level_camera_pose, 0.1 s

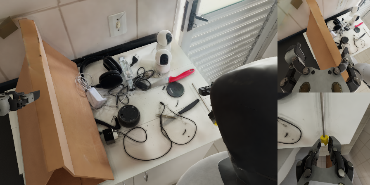R 328 922 470, 0 100 1, 95 0 30, 23. L -332 541 361, 3 61 79, 100 1 -4, 121. Camera 956, 0 83 55, 100 0 0
R582731367500600501595500530023 L417635340503561579600501496121

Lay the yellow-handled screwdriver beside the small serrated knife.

R582732367500600500596500529000
